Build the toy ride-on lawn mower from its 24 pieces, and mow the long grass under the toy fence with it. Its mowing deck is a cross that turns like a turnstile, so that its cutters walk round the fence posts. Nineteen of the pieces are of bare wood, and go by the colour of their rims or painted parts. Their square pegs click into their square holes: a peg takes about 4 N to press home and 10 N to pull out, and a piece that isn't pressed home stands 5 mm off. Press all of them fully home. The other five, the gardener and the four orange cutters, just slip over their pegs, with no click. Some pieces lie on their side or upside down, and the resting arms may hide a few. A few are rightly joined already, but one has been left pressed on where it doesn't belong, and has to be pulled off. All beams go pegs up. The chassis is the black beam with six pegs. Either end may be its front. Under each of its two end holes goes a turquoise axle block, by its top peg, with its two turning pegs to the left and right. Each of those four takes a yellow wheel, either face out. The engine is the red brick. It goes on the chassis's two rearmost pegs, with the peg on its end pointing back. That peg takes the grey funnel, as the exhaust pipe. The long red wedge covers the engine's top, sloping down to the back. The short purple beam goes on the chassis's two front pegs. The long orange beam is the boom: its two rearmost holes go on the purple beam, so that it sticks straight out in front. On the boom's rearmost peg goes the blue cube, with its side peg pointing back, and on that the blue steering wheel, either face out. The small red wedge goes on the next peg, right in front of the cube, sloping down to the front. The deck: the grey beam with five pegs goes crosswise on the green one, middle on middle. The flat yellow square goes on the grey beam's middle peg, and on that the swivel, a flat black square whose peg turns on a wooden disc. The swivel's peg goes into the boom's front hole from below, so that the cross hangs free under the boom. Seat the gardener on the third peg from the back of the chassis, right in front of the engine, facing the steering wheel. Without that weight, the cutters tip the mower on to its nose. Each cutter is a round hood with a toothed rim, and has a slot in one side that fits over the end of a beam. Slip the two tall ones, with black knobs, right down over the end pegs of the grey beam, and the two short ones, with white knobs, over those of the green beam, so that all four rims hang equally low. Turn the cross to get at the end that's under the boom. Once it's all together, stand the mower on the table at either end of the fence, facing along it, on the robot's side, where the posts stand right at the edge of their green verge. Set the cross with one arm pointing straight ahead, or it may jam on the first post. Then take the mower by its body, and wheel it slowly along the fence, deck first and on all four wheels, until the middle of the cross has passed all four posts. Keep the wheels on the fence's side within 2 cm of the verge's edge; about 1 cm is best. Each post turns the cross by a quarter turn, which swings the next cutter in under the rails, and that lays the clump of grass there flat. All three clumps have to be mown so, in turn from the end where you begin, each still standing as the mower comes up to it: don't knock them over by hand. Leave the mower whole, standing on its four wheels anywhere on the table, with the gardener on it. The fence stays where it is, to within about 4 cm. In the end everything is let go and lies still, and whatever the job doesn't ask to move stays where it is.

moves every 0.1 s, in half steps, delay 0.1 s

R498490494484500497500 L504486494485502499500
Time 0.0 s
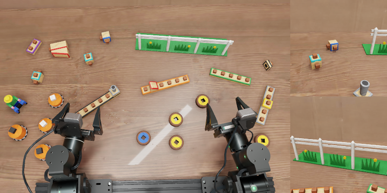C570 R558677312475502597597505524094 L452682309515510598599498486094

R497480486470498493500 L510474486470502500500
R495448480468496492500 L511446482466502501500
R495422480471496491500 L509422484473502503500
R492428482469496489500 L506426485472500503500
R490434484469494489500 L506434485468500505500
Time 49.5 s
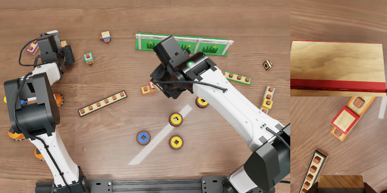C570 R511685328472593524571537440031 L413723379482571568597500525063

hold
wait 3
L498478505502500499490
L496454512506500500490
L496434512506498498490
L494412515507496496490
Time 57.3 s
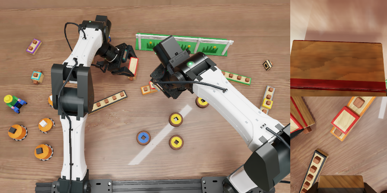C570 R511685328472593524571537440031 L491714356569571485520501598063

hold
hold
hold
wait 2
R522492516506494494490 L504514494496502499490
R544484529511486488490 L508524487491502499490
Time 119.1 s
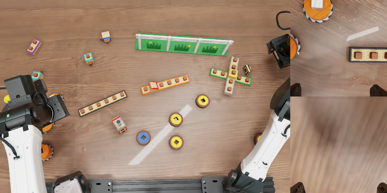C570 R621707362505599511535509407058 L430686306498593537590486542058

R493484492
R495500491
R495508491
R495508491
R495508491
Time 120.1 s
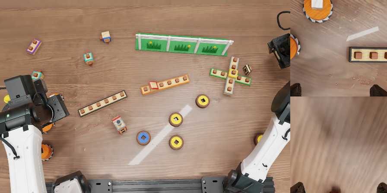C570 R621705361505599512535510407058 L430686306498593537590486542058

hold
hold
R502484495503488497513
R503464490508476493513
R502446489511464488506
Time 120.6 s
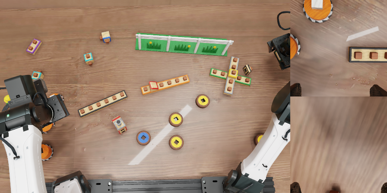C570 R620703361506599514538510408070 L430686306498593537590486542058

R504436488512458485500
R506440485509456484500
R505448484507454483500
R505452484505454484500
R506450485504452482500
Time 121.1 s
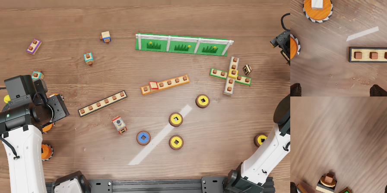C570 R619690359510596525562513422070 L430686306498593537590486542058

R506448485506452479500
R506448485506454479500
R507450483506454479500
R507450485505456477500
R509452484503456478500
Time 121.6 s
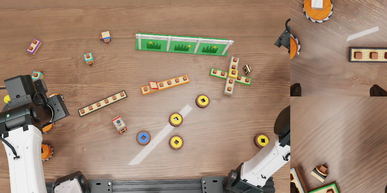C570 R618678357514593534582508444070 L430686306498593537590486542058

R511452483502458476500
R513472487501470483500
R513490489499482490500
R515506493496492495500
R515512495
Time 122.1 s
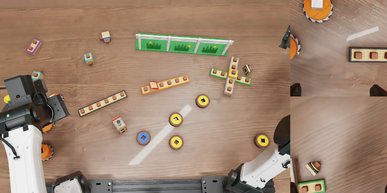C570 R618670355517590540592501460070 L430686306498593537590486542058

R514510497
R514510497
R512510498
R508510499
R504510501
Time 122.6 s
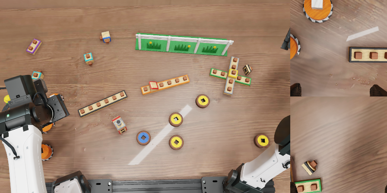C570 R619670355517590539592500460070 L430686306498593537590486542058

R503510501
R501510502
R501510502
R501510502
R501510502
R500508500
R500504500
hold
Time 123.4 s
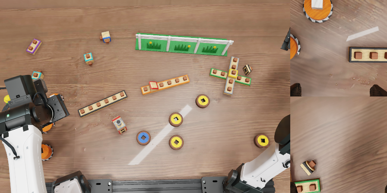C570 R620671355517591539592499460070 L430686306498593537590486542058

hold
hold
R487516505497512510477
R471530508494524519477
R463542510489536525489
R456540513488540527500
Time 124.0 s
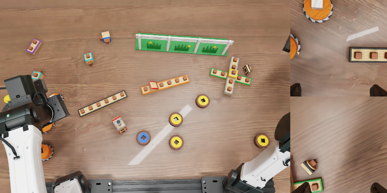C570 R618678354514594532588503452048 L430686306498593537590486542058

R456528519491544524500
R456520521495546523500
R458518520494548519500
R456520519492550520500
R458524519491550518500
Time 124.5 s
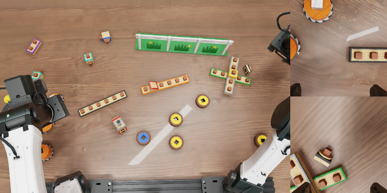C570 R611688356506598518570508429048 L430686306498593537590486542058

R458526519491552516500
R458526519489552512500
R458524519489550510500
R467512515494536506500
R475510515495534504500
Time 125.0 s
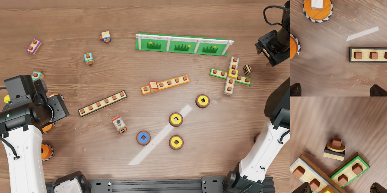C570 R604697357502600505546504412048 L430686306498593537590486542058

R479506513495532504500
R479508513495530504500
R479506512496522501500
R482502510500514500500
R487498511502508499500
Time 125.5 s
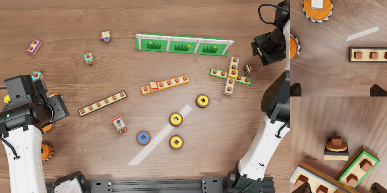C570 R602701358500600500531500405048 L430686306498593537590486542058

R488502508
R487506506500504500500
R489512504
R488512502
R488510502
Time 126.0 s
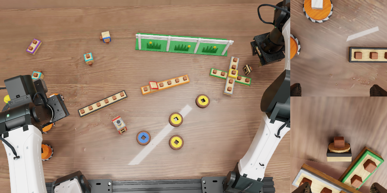C570 R602702358500600500529500404048 L430686306498593537590486542058

R488506502
R488504502
R488504502
R488504502
R488502502
R492502501
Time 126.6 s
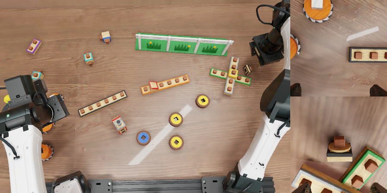C570 R601702358500600500529500404048 L430686306498593537590486542058

hold
hold
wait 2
R504528494
R509556490498502501500
R507542485
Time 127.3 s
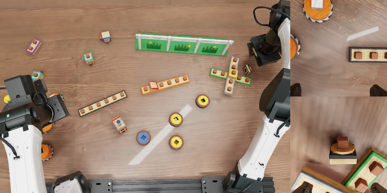C570 R601709358500600499529499404048 L430686306498593537590486542058

R505530490498500501500
R501530497498498501500
R501534496
R503536497
R502532495
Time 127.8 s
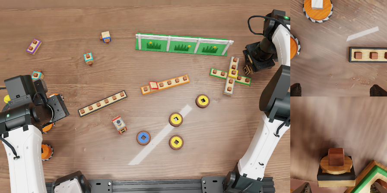C570 R600716357499600497529498404048 L430686306498593537590486542058

R503526497
R503520497
R504518499
R503512497
R503506497
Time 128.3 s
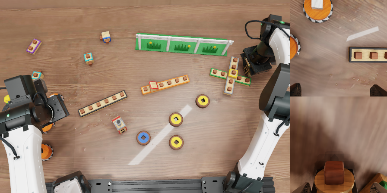C570 R600721357499600498529498404048 L430686306498593537590486542058

R503504497
R505500502502498499500
R506496511506498498500
R505496509
R505494502
R504494501
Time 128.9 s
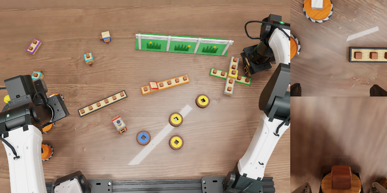C570 R600721358500600499529499404048 L430686306498593537590486542058

R504494501
R504494501
R504494501
R504494501
R504494501
R504494501
R503494501
R503494501500500500494
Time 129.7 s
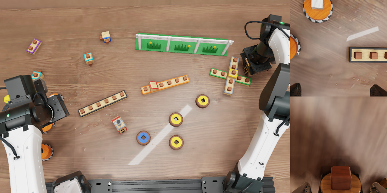C570 R600721358500600499530499405048 L430686306498593537590486542058

R503494501500500500494
R501494502
R501494504
R501494504
R501494504
R501494504502500499460
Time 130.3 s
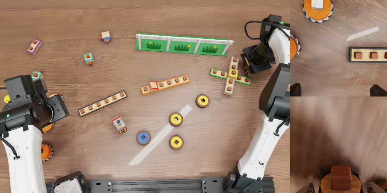C570 R600721358500600499530499405042 L430686306498593537590486542058

R501494504502500499460
R501494504502500499471
R501494504502500499471
R501496504502500499471
hold
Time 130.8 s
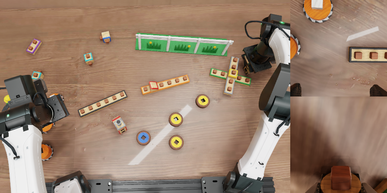C570 R601721359500600500530500405031 L430686306498593537590486542058

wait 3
R503478508504500499490
R503458514508500497490
R502444512508502497490
R502438506506506498490
R505434496502518499490
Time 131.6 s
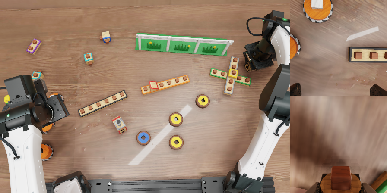C570 R601715359500600500530500405031 L430686306498593537590486542058

R509434490500532500490
R518438490502542499490
R528440490504550499490
R544452487504556499490
R552462486506558498490
